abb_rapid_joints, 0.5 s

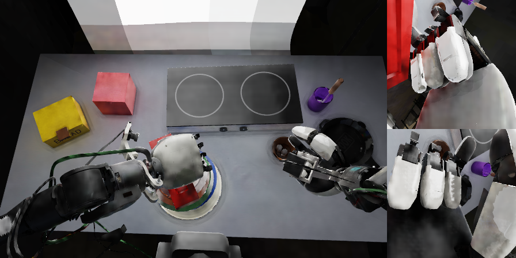R joints -13 -22 33 -1 -57 107, 379 -216 228, 98 9 -16, 16 2 99, 23, tips 44 96 66, 46 47 72, 26 75 5, 39 74 -10, 51 73 -28. L joints -9 -44 23 5 37 83, 299 62 238, -3 4 -100, 41 -91 -5, 53, tips 17 -111 79, 18 -32 81, 18 -73 13, 35 -73 3, 51 -72 -7. Camera 150 -8 870, 36 4 -93, 2 -100 -4
T_ROB_R: MoveAbsJ [-13.0,-21.6,32.5,-0.9,-57.0,107.0], vmax, fine, tool0;
T_ROB_R: g_MoveTo 22.6;
T_ROB_R: Set_thumb [44.0,96.4,65.9];
T_ROB_R: Set_index [46.3,46.9,71.5];
T_ROB_R: Set_middle [25.7,74.6,4.9];
T_ROB_R: Set_ring [39.1,74.2,-9.8];
T_ROB_R: Set_little [51.5,73.0,-27.9];
T_ROB_L: MoveAbsJ [-8.9,-43.8,23.2,4.9,37.2,83.5], vmax, fine, tool0;
T_ROB_L: g_MoveTo 53.2;
T_ROB_L: Set_thumb [16.8,-111.2,78.6];
T_ROB_L: Set_index [17.9,-32.1,80.6];
T_ROB_L: Set_middle [17.6,-73.0,13.3];
T_ROB_L: Set_ring [34.6,-72.6,2.8];
T_ROB_L: Set_little [51.2,-71.7,-7.2];

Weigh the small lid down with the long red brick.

T_ROB_R: g_MoveTo 28.2;
T_ROB_R: Set_thumb [44.0,96.2,65.8];
T_ROB_R: Set_index [46.3,47.1,71.4];
T_ROB_L: MoveAbsJ [-3.5,-44.1,23.4,6.8,29.4,84.0], vmax, fine, tool0;
T_ROB_L: g_MoveTo 9.8;
T_ROB_L: Set_thumb [16.8,-111.1,78.5];
T_ROB_L: Set_middle [17.5,-73.0,13.2];
